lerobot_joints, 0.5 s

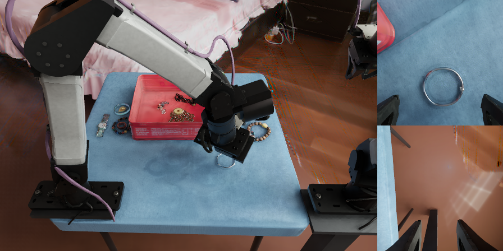R joints -10 67 63 -66 -3 -10, 243 -345 193, 32 0 -95, -1 -100 0, 33. L joints -76 103 61 -35 -14 -45, 125 -29 47, 29 -16 -94, -50 -87 -1, 74. Camera -314 47 557, 72 3 -70, 2 -100 -1
{"right_j1.pos": -10.3, "right_j2.pos": 67.4, "right_j3.pos": 62.6, "right_j4.pos": -66.5, "right_j5.pos": -3.4, "right_j6.pos": -9.7, "right_grip.pos": 36, "left_j1.pos": -76.5, "left_j2.pos": 103.2, "left_j3.pos": 61.5, "left_j4.pos": -34.6, "left_j5.pos": -14.2, "left_j6.pos": -44.6, "left_grip.pos": 83}

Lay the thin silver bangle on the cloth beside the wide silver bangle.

{"right_j1.pos": -10.3, "right_j2.pos": 67.4, "right_j3.pos": 62.6, "right_j4.pos": -66.5, "right_j5.pos": -3.4, "right_j6.pos": -9.7, "right_grip.pos": 36, "left_j1.pos": -76.5, "left_j2.pos": 106.8, "left_j3.pos": 59.2, "left_j4.pos": -28.7, "left_j5.pos": -14.2, "left_j6.pos": -44.7, "left_grip.pos": 83}
